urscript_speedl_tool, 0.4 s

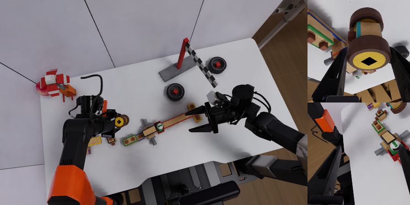R 126 598 101, -95 25 -19, -3 52 85, 70. L -147 696 118, 32 91 25, 3 -27 96, 51. Camera 823, 0 96 28, 100 0 0

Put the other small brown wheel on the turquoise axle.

speedl(in_tool([-0.111, 0.019, 0.003, 0.04, 0.05, 0.01]), a=5) # right
rq_move(63) # right
speedl(in_tool([-0.021, -0.016, -0.015, -0.06, -0.08, 0.42]), a=5) # left
rq_move(159) # left
